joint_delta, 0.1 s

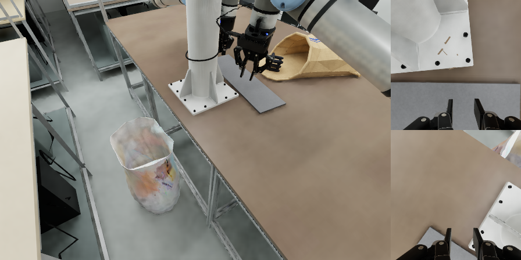R joints -22 -92 155 -107 76 -103, 5 -248 223, -8 6 -100, -48 87 9, 33. L joints -10 -119 -120 -77 -100 103, 162 100 120, -12 -2 -99, 11 99 -4, 33. Camera -474 -682 634, 34 57 -75, 85 -52 -2

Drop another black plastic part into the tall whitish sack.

R500500500500500500499 L423378647489476380499
